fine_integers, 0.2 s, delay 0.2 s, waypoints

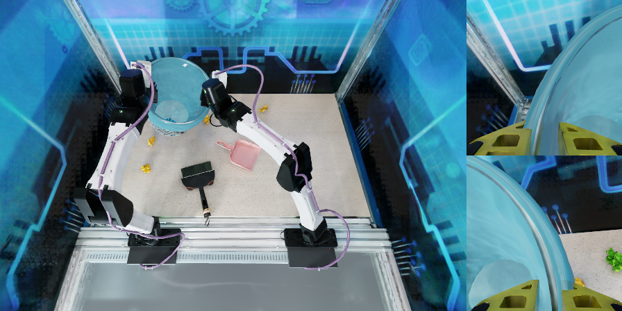R 488 90 316, 87 31 -38, 18 -92 -35, 8. L 457 314 389, 92 23 -33, 14 -95 -28, 13. Camera -171 -9 967, 50 1 -87, 0 -100 -1
48756,8954,31564,-23204,531,-14550,841,45729,31351,38863,-23316,626,-15984,1266

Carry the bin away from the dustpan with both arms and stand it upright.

49754,9756,32964,-22563,548,-15173,0,46329,31352,40863,-23022,572,-16838,0
